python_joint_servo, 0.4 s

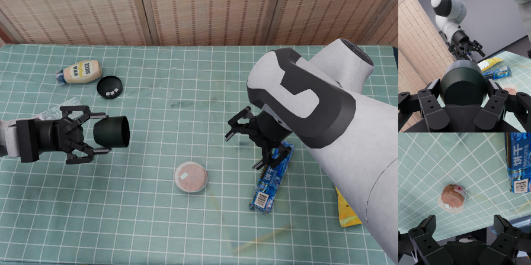R joints -31 -10 38 -147 42 118 -25, 363 -109 175, -24 48 -84, -69 -70 -20, 85. L joints 21 19 12 -137 -65 76 145, 394 216 212, 6 -100 0, -87 -5 -50, 68. Camera 141 -27 850, 37 3 -93, 2 -100 -3
right.servo_j([-0.550, -0.177, 0.656, -2.571, 0.725, 2.058, -0.442])
right.gripper.move(0.085)
left.servo_j([0.359, 0.329, 0.204, -2.398, -1.136, 1.324, 2.525])
left.gripper.move(0.068)

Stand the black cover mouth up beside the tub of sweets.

right.servo_j([-0.553, 0.005, 0.634, -2.478, 0.970, 1.921, -0.391])
left.servo_j([0.359, 0.329, 0.204, -2.398, -1.134, 1.324, 2.525])
left.gripper.move(0.028)
